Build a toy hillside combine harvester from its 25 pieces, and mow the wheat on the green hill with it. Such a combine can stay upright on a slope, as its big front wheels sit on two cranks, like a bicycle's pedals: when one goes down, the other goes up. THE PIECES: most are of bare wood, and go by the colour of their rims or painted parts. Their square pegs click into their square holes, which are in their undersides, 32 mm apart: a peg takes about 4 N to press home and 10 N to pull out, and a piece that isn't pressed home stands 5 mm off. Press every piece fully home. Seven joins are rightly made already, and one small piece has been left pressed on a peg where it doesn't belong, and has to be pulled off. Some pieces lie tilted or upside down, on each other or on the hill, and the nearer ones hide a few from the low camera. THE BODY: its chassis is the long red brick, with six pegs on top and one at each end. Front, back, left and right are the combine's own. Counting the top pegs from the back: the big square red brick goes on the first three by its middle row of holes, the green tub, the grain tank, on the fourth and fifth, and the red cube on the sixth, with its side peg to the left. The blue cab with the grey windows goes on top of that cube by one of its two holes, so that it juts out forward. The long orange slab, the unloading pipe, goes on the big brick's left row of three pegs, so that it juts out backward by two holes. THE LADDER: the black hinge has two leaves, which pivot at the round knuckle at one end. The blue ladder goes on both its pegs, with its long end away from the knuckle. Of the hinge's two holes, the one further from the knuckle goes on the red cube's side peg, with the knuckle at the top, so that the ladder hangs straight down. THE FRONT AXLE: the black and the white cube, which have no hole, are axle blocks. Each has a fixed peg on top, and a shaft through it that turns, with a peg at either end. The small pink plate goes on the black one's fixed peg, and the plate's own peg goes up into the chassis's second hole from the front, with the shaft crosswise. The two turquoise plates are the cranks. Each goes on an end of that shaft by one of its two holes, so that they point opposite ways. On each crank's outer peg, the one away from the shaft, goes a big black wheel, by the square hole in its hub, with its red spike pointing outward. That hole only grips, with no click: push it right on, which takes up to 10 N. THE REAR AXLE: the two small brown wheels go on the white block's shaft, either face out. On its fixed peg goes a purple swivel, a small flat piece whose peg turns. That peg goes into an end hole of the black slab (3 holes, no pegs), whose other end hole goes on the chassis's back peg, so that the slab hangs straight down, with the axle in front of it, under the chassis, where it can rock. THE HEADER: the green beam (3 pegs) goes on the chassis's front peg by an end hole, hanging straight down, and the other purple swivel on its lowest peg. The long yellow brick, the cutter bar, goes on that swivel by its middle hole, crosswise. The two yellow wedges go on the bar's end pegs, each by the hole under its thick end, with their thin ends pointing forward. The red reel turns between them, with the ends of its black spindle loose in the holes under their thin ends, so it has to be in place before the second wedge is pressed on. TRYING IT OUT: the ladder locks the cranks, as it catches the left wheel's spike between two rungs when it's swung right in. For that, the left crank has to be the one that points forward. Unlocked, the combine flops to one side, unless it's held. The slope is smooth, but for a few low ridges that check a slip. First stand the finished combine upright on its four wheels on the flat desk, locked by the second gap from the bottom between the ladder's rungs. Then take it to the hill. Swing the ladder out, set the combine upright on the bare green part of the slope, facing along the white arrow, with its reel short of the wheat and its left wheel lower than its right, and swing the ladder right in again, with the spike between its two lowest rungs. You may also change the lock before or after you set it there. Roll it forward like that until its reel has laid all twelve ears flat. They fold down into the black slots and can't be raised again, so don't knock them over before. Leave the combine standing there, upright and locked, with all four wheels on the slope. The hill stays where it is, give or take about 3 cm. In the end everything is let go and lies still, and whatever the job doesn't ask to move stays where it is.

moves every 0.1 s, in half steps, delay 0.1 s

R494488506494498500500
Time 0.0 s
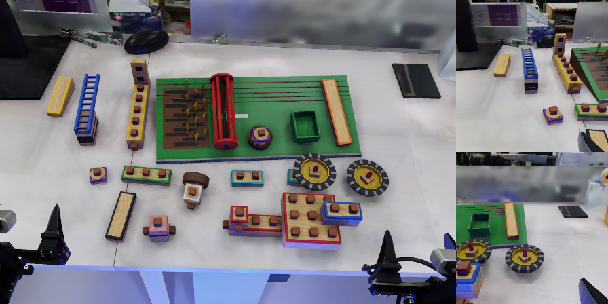C556 R582638309502506600600500498088 L434644321505513599600499495088

R489476515490496503500
R476448536484494505479
R465432552478492505479
R462436563480492505472
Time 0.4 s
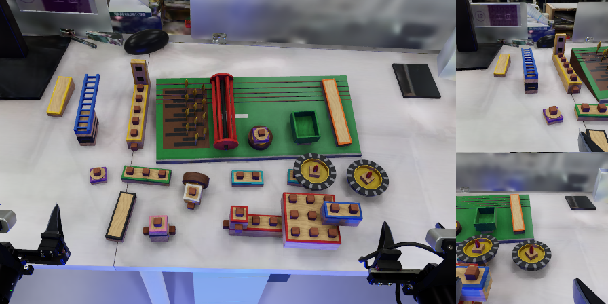C556 R578633314498518598600501502074 L434644321505513599600499495088

R466456562482494503482
R468474560480496503490
R464480562484496503495
R462486565484496501500
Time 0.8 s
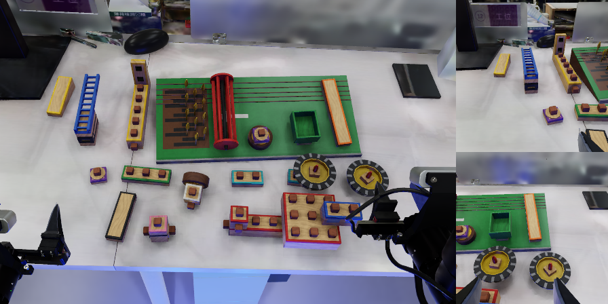C556 R571626326493531595600503506051 L434644321505513599600499495088

R460490565486496501500
R458494565488496501500
R458504563488496499500
R458510561486496499500
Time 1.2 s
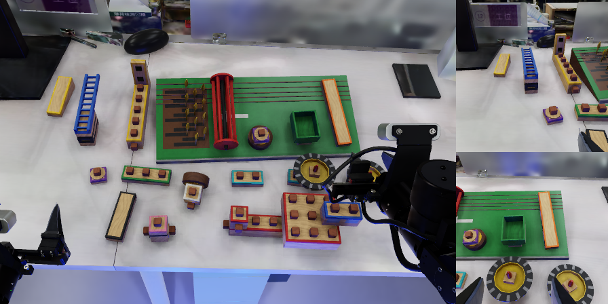C556 R563625339490541590599503510048 L434644321505513599600499495088

R474504538492498501500
R472508534494498500500
R463514544492498499500
R451520555490496499500
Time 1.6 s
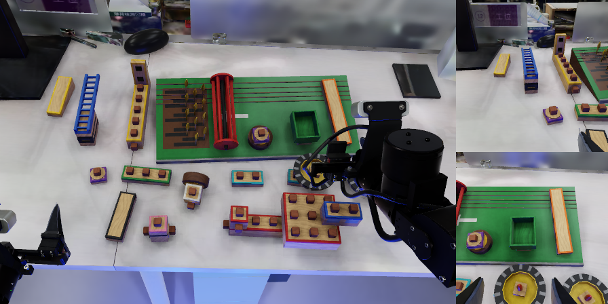C556 R557628347488548587599503512048 L434644321505513599600499495088

R453524551490496499500
R453530547490498497500
R451534545490498497500
R451536543492498497500
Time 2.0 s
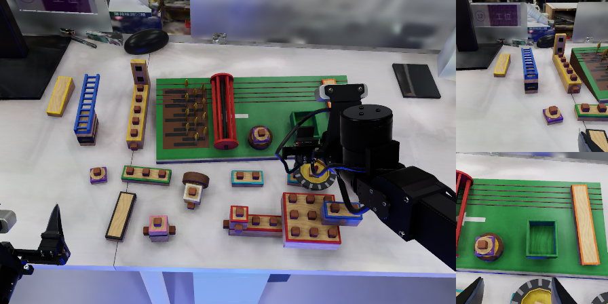C556 R547634357487555583599502515048 L434644321505513599600499495088

R452538539492498497500
R454538537492498499500
R471520524
R475518518496500498500
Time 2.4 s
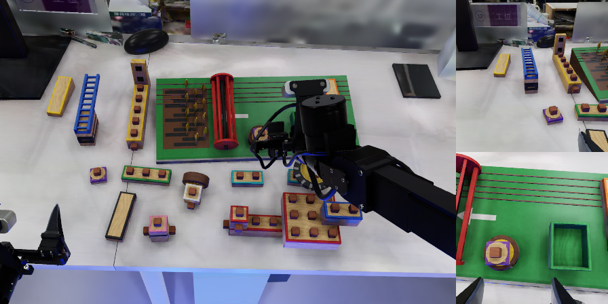C556 R538643364486560579599500517048 L434644321505513599600499495088

R473520520
R471526518496498498500
R479520515
R483508515500500500500
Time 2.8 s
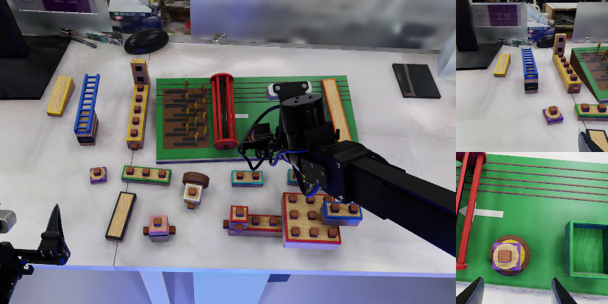C556 R534648367487563576598499518048 L434644321505513599600499495088

R487504511
R489502509500500500500
R489502509
R489504509
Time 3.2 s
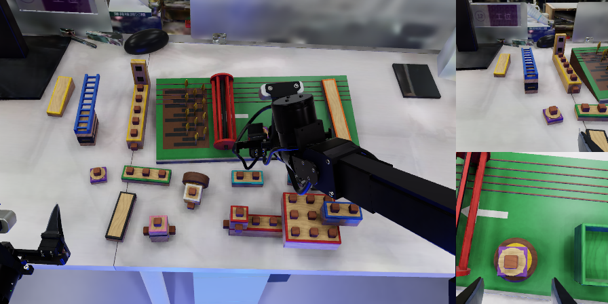C556 R531650369487564576598499518048 L434644321505513599600499495088

R488506507498500500500
R491504509
R492500506
R496500502
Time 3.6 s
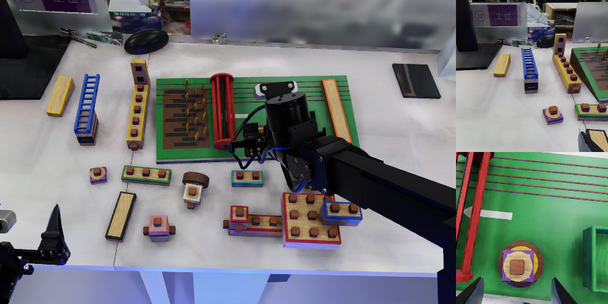C556 R530652370487565575598498519048 L434644321505513599600499495088

R498496502
R500494502
R500494502
R500494502
R500494502
R500496502
hold
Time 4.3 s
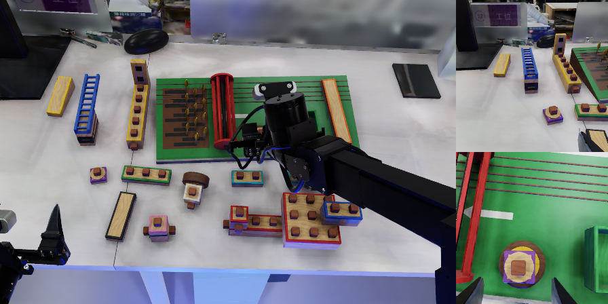C556 R529652370487565575598499518048 L434644321505513599600499495088

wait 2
R498508504
R497516510
R495528516
R495530516
R495526516
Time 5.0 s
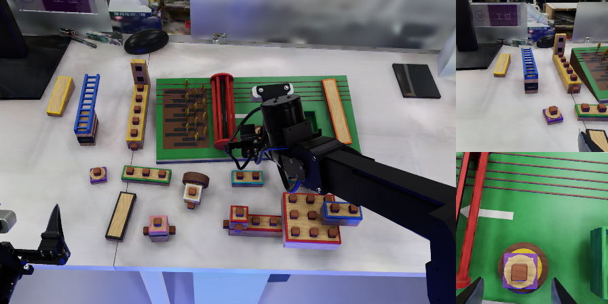C556 R528656371487565575598499518048 L434644321505513599600499495088

R497512512
R499510510
R497512508
R499516510
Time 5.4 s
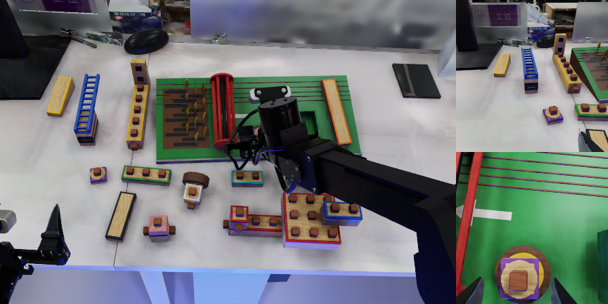C556 R528659373487565575598499518048 L434644321505513599600499495088

R497516508500500498500
R498508506
R498510506
R499512508
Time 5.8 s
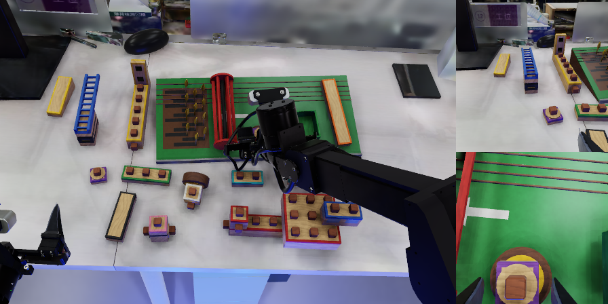C556 R528661374488565575598498517048 L434644321505513599600499495088

R498510506
R500504504
R500500502502498502460
R498500502502498502460
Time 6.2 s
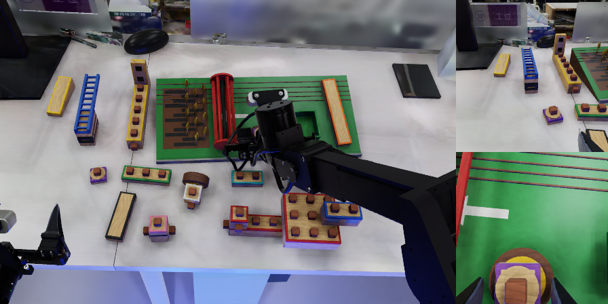C556 R528662375488565575598498517041 L434644321505513599600499495088

R498502500500498500466
R498502500500498500470
R500504500500500500470
R500502500500500500470
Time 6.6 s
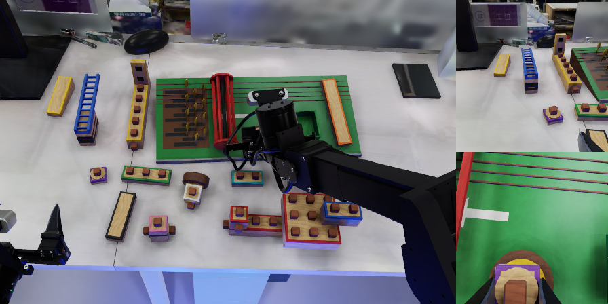C556 R528662375488565575598498517031 L434644321505513599600499495088

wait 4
R500492498
R500480496
R486462495496492496490
R472444498494482494490
R440438498491464489490
R418448495485450485490
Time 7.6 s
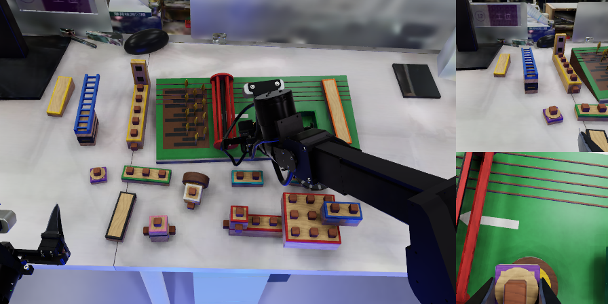C556 R525656376485567573597496524031 L434644321505513599600499495088

R403462482481436481490
R402474468479430477490
R407488452481428479490
R410496442483426483490
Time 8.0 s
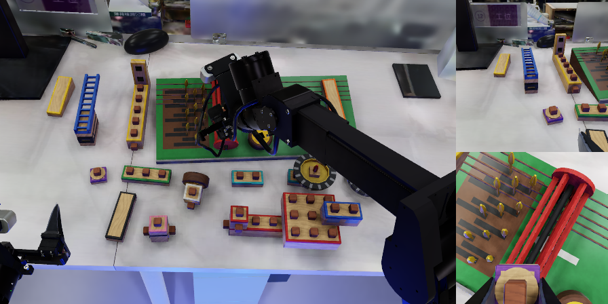C556 R507647375466575557580491559031 L434644321505513599600499495088

R414522433483426487490
R418540431483424491490
R419552425486424495490
R423554421488426499490
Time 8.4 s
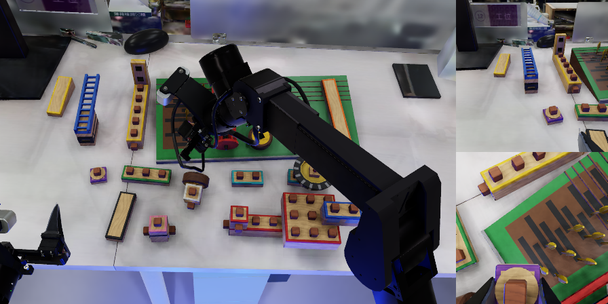C556 R490651365451582530545494589031 L434644321505513599600499495088

R438548432490438503490
R450544443492450504490
R474532464494470504490
R489520481496484502490
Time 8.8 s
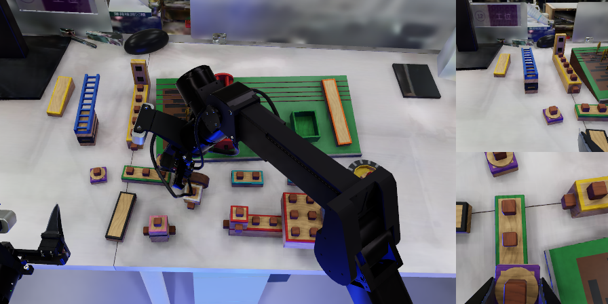C556 R480661355443582507511499599031 L434644321505513599600499495088

R495504490498494502490
R496500492
R496496492
R498494492
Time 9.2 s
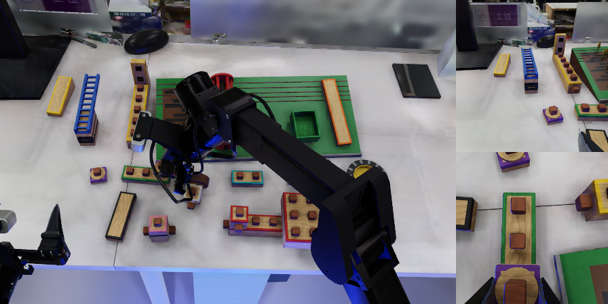C556 R479664354443582505507499600031 L434644321505513599600499495088

R498492492
R498490494
R498490494
R498492496
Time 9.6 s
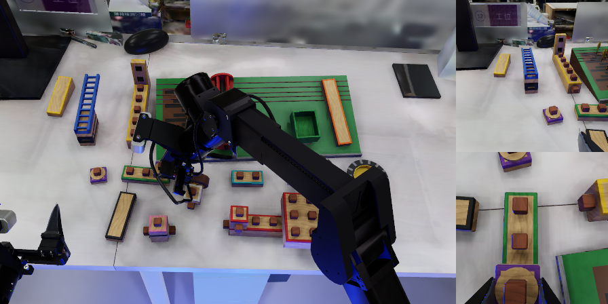C556 R479664353443582504507500600031 L434644321505513599600499495088

R498494496
R500494498
R500496500
hold
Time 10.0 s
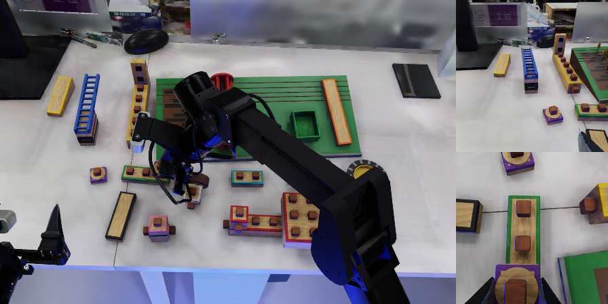C556 R479663353442582504506500600031 L434644321505513599600499495088

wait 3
R500502502
R500504504502500498490
R500506504
R502510504
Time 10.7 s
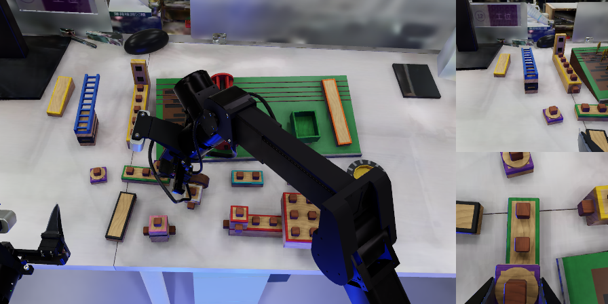C556 R478662353442581504506500600031 L434644321505513599600499495088

R502516502
R502520502
R502522504
R502522504
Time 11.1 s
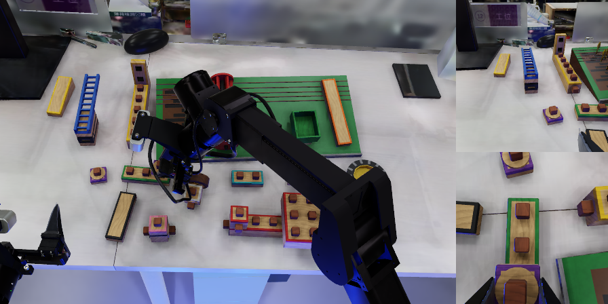C556 R478663353442581504506500600031 L434644321505513599600499495088

R502518504
R502516504
R502514504
R502514502
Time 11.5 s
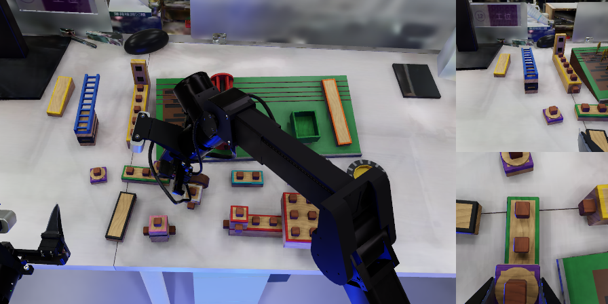C556 R478663353442581504506500600031 L434644321505513599600499495088

R502512502
R502506502
R502504502
hold
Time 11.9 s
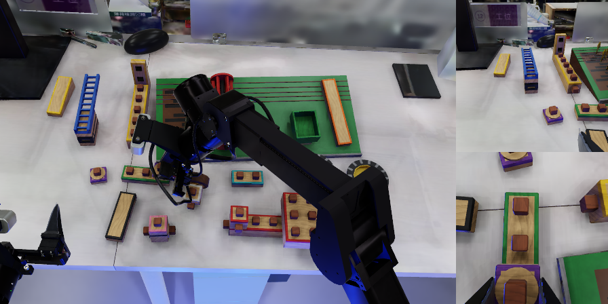C556 R479665353443582504506499600031 L434644321505513599600499495088

hold
hold
hold
R500510500
R502522498498500498490
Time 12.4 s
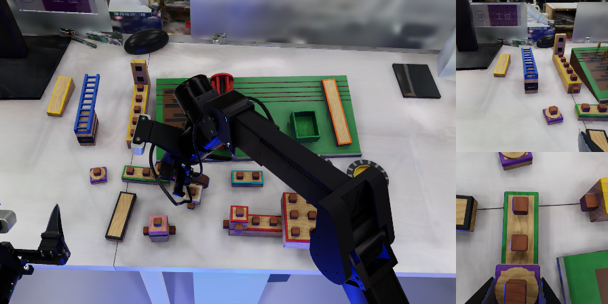C556 R479666353443582504506499600031 L434644321505513599600499495088

R506536494494500496490
R509546487492500493490
R511550485489500491490
R511540487491500491490
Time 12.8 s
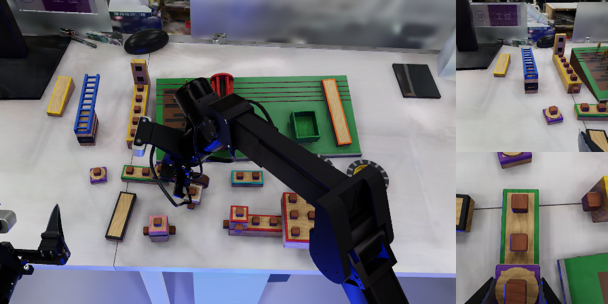C556 R478667354442581504506500600031 L434644321505513599600499495088

R511538487493500490490
R511538487493500490490
R511538487493500490490
R506516494498500494490
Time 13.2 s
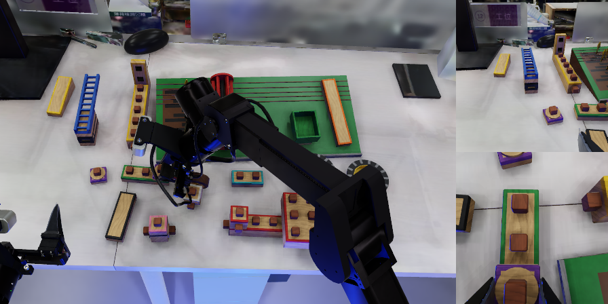C556 R478667354441581503506500600031 L434644321505513599600499495088

R500492500504500498490
R502496498
hold
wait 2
R502500498500500496514
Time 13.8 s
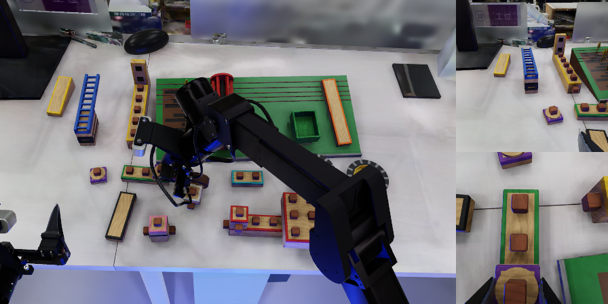C556 R478667354442581504506500600031 L434644321505513599600499495088

R502500498500500498514
R502500498498500498512
hold
R498496500
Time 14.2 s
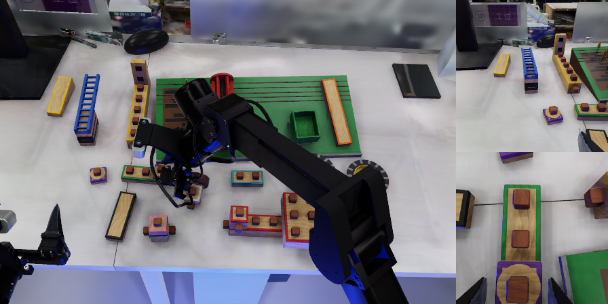C556 R479667353444582504506499600043 L434644321505513599600499495088

hold
hold
R504492498 L510492501490504497495
R512482497 L520486505482506493495
R530462502500502502500 L543464515463510488479
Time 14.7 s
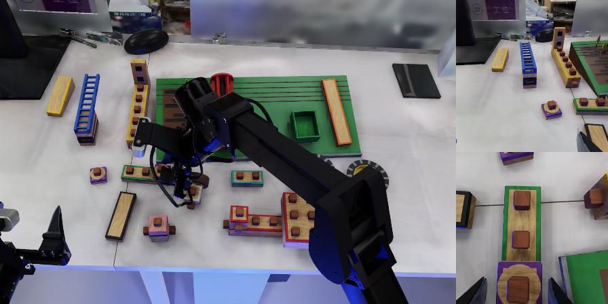C556 R479667353444582503506500600043 L435645321506519598600498494085

R547442507 L560452526449512485481
R568434526502510502500 L577458541437512488478
R582438535502514502500 L587472549433512490487
R597448542500520500500 L597494550434508496493
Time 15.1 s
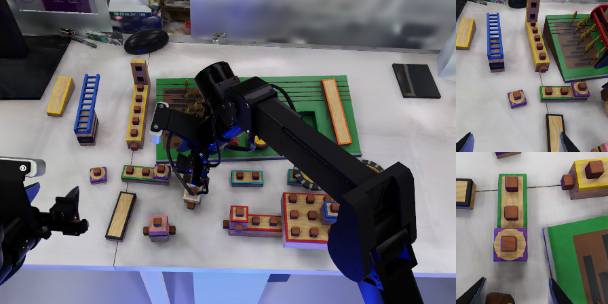C556 R489658356443582506510500599043 L448638327518550585598489486057

R603450544500522500500 L601506548438506502500
R607458541500522500500 L603524542444504510500
R611466537500522502500 L603534538451502513500
R614484531500524502500 L600546526455500517500
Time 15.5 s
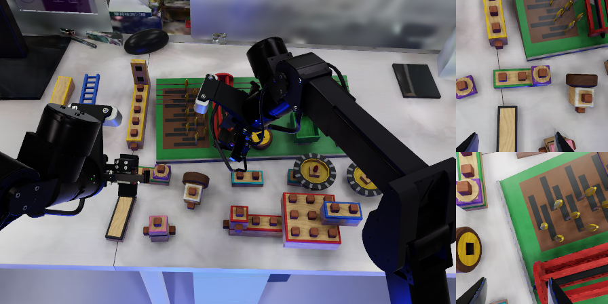C556 R509651365445582515525500597043 L469641336520580557598487485054

R616494527500524502500 L597552520459500517500
R608502525502522502500 L589558508465500520500
R604504522504522502500 L582562503469500520500
R577500515504516502500 L560546496479500517500
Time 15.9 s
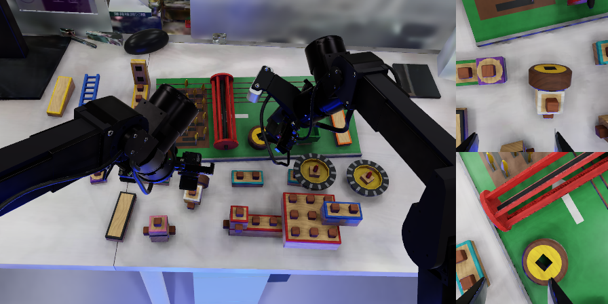C556 R532652370448583522541501591043 L488653340510594534599495484054

R551496511504510502500 L538530496487498513500
R518492505504504502500 L514506499494496506500
R504492502 L500494502
R498490500 L496490502
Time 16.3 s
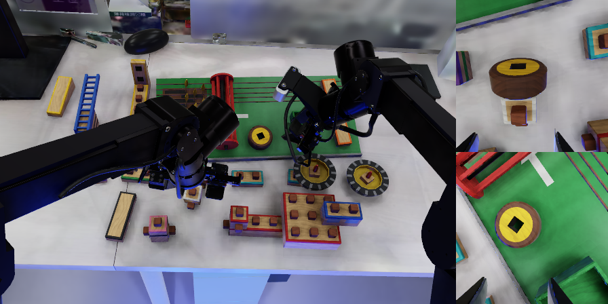C556 R541653372450583526547501588043 L495659338504597525599500484054

R498490500 L498490502
R498490500 L498490502
R498490500 L496490504
R498494500 L496492502
